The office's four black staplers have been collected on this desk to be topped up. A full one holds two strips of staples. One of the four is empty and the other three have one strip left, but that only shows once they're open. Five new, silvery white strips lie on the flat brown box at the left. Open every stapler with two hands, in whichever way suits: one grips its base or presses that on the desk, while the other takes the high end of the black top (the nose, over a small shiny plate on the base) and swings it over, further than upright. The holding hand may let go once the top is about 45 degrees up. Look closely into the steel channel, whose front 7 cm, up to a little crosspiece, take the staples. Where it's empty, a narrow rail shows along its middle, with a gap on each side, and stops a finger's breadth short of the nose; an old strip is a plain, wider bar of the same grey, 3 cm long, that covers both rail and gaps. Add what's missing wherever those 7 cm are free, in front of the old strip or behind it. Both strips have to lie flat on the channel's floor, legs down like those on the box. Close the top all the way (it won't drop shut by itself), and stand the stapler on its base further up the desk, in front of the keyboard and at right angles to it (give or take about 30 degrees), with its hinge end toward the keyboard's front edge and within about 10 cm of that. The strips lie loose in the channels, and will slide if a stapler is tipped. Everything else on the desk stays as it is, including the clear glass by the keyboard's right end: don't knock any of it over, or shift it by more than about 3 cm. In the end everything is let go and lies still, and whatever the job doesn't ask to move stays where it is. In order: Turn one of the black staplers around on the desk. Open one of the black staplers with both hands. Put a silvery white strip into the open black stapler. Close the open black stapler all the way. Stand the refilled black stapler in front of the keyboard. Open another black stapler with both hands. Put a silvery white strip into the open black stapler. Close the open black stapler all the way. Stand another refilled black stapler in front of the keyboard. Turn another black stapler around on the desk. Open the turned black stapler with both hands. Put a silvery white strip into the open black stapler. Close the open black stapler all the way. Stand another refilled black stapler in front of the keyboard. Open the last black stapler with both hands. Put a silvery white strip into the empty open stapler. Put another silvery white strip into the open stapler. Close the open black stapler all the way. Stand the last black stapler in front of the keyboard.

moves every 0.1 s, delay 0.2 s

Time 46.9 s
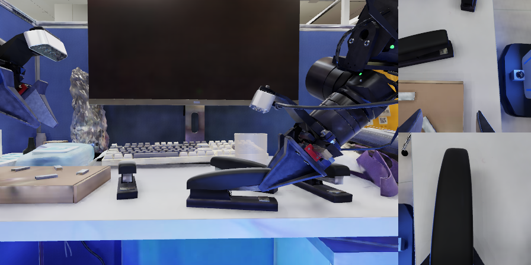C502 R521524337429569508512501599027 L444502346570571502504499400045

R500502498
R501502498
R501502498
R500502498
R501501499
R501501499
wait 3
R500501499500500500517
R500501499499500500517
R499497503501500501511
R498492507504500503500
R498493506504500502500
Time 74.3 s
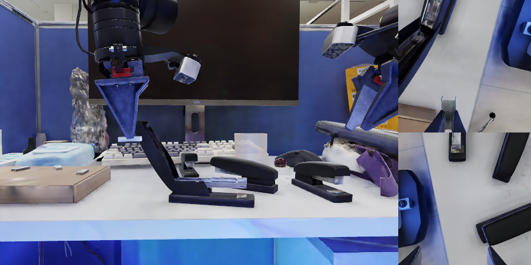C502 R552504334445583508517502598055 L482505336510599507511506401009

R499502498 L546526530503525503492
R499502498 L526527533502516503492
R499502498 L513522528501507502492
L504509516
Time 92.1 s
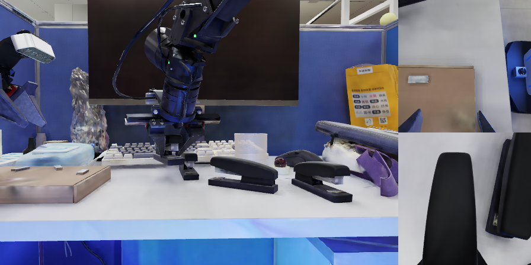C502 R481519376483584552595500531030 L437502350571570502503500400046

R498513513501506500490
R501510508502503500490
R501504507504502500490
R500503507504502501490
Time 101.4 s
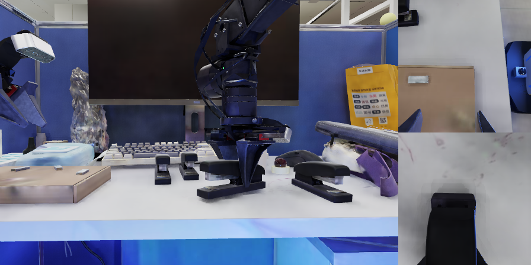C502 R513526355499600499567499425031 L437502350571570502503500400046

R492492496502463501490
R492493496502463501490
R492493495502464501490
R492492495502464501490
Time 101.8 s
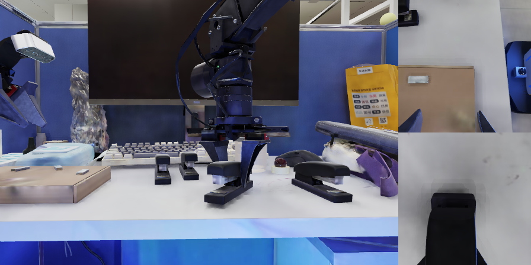C502 R511526351499600497593500462031 L437502350571570502503500400046

R493492496503464501490
R493492496503464501490
R492492496502464501490
R491493496502464502490
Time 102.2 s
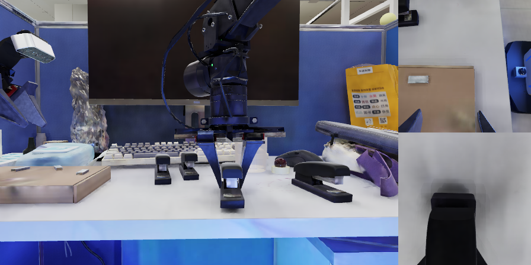C502 R510526348500600497600500506031 L437502350571570502503500400046

R492493495502464502490
R492492496502463501490
R491492496502463501490
R491493495501464501490
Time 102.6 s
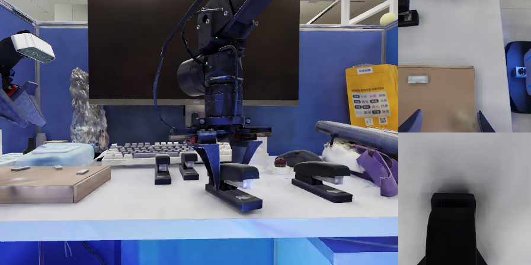C502 R508526345500600496588501548031 L437502350571570502503500400046

R492492495501464502490
R492493495501464502490
R491493494501464502490
R491494495502466501490
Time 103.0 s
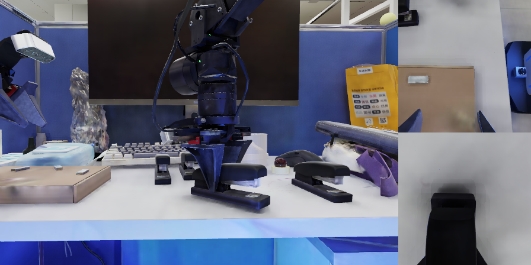C502 R507526343502600496558502581031 L437502350571570502503500400046

R492494495502467501490
R493496497502474502490
R494498499501479502490
R495499500501487502490
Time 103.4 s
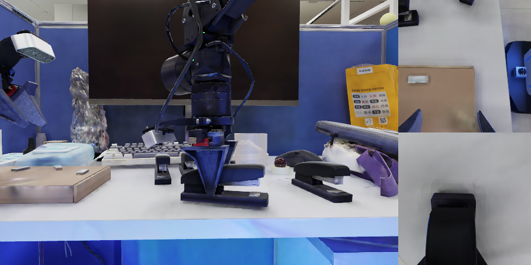C502 R506527341503600496522503597031 L437502350571570502503500400046

R496500500501492502490
R497501500501496501490
R497501500
R497501500
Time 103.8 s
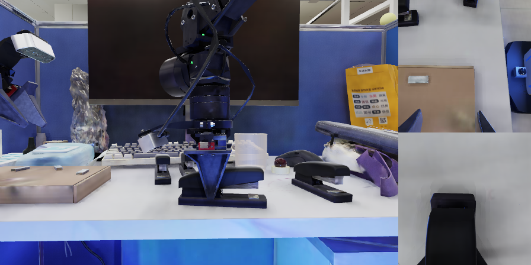C502 R506528341503600497511503599031 L437502350571570502503500400046

R497500500
R497500500
R497500500
R497500500
R497500500
R497500500
R497500500
R497500500
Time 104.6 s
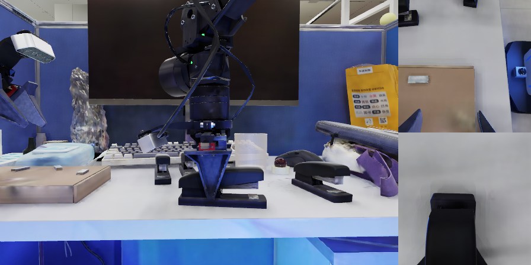C502 R506528341503600497510502599031 L437502350571570502503500400046

R497500500
R497500500
R498500500
R498500500
R498500500500500501514
R498500500500500501514
R499500500500500501511
R506500499
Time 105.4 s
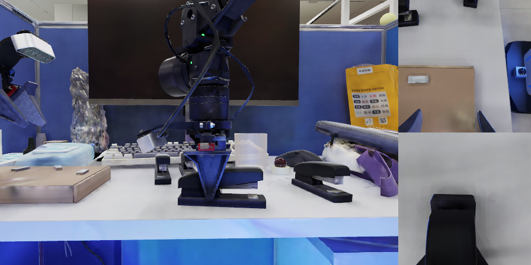C502 R503528341500600498509502600042 L437502350571570502503500400046

R507499500
R506499500
R504499500
R505488500501500503500 L523503499500501500500
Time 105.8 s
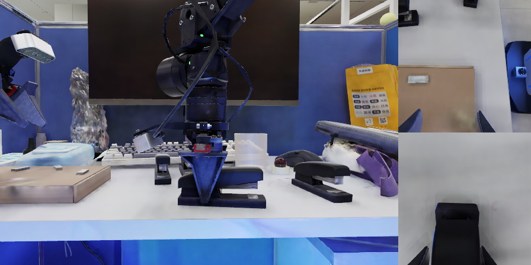C502 R504528341501600497509503600043 L437502350571570502503500400046

R506477500501500508500 L546506498500503500500
R512469501502500519507 L560508498500504500500
R517469500503500528507 L559509500500503500500
R522473500504500533506 L557512501500502500500
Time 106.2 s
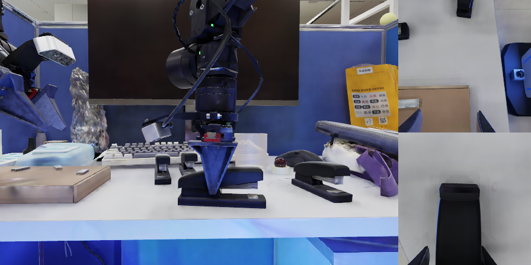C502 R508522340492600497509503600046 L452504348571571498498499400046

R522477501505499534500 L557514501501503500500
R523481501505498535505 L554520500501503501500
R525482500505497535500 L553526500500502501500
R521484500505497527505 L541526501500501501500
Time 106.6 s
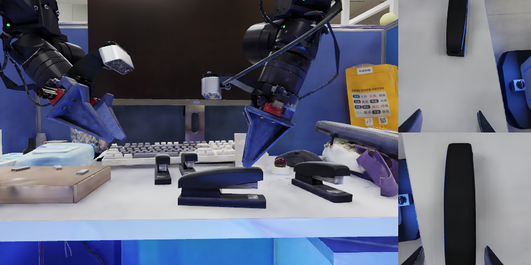C502 R520515338453588501511505599053 L475509346571570494491500400046

R516486499505497520500 L529522503501501501500
R505491499504497511500 L513513504
R498494500502498506500 L503507505
R496495501502499503500 L500503504
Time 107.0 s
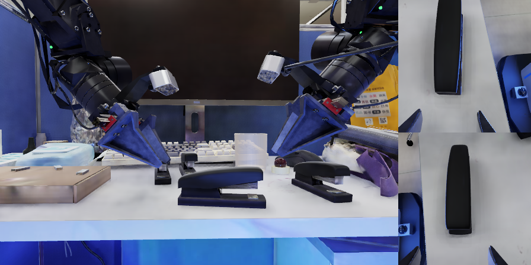C502 R528512338433574504510504599057 L487516345570571491489499401046

R496496500501499503500 L500503503
R496496500 L499503503
R496496500 L500503503
R497497500 L500502502
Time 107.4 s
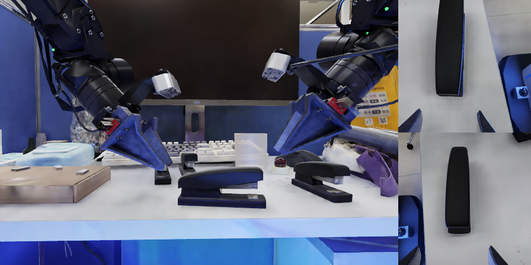C502 R527512338432573504509503600057 L487517345570571492489499401046

R499498500
hold
hold
hold
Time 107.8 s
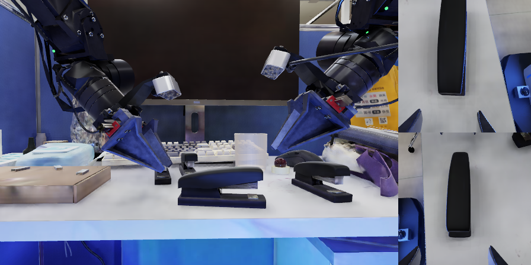C502 R527511338431572504509503600057 L487517346570571492489500401046

R492509501 L509508500
R484519502502500500500 L518516499501499500500
R479525503502501499493 L523521497502499500500
R480526506502502499493 L523521498
R486519507502502499491 L516515501502499500500
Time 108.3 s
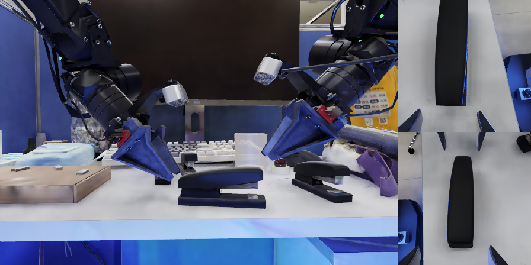C502 R521516338430571504507501600055 L492522345570571493489501401046

R493513505501502499495 L509510501
R498507504500502498487 L504504501501500500493
R501506503500502498489 L501502500501500500493
R502504502500502498494
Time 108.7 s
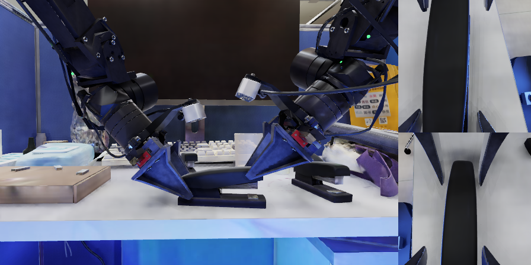C502 R517521339429571506507499600042 L497527345570572495490502401044

R502504502
R502504502
R502503501
R501503501500501499464 L500499500500500500476
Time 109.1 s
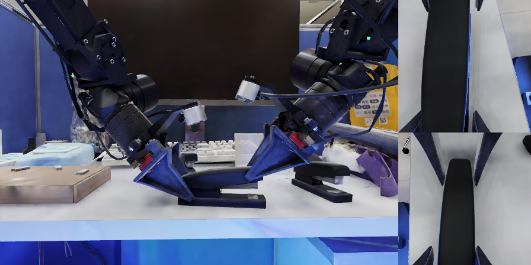C502 R517521340430571507508499600036 L497527345570572495490503401040

R501502500500501499464 L500499500500500500476
R500501500499500500474 L500499500500500500486
R500501500499500500474 L500499500500500500486
R500501500499500500474 L501499500500500500486
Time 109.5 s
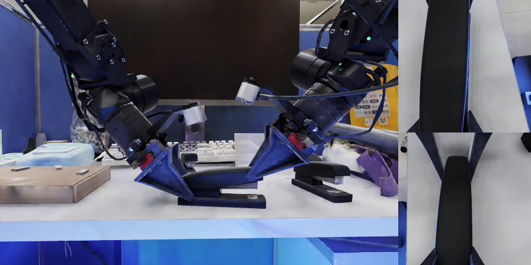C502 R517521340430571507509499600027 L497527345570572495490502401031

R499498500500500502506
R498494500500500505500
R494487500501500510500
R490479500501499514500
R484472501502498519500
R477464501502497524500
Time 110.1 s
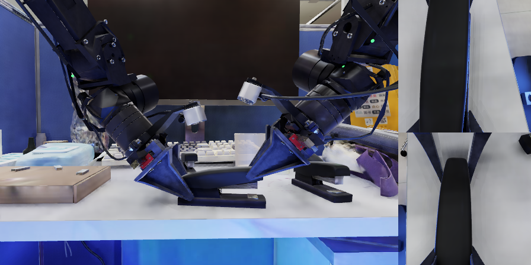C502 R517521340428569508510499599027 L497527345569572495490502400031

R473460502503497527500
R470458501504496528500 L502499499
R468460500504495527500 L504499497
R469464499503494525500 L506499496500502497490
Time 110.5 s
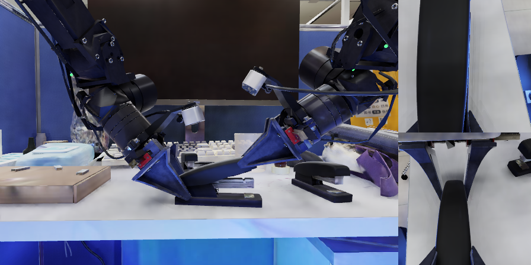C502 R512515342415551512513499599028 L495527346568573496492502400031

R475474498502495519500 L506499496500502497490
R482482498501497514500 L505499497500502497490
R489489498500498508500 L504499497
R494493499500499504500 L502499498
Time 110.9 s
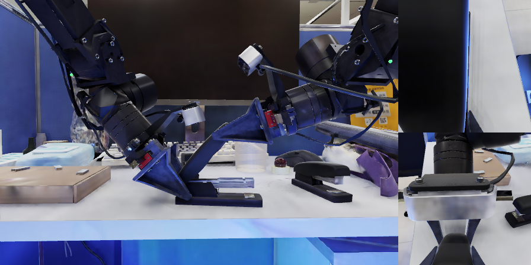C502 R503506342405529510510497599027 L496527345569573496491503400031

R498495500
R499496501
R499497501
R499497501
